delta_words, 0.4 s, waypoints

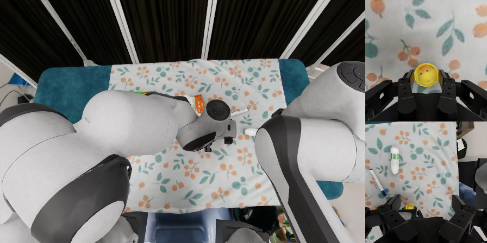R 259 562 149, 2 100 -3, -9 -3 -100, 85. L 97 826 234, 1 100 1, -7 1 -100, 42. Camera 870, -1 93 37, 100 1 0

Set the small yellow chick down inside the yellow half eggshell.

L up 67 tipaway 0 open 43
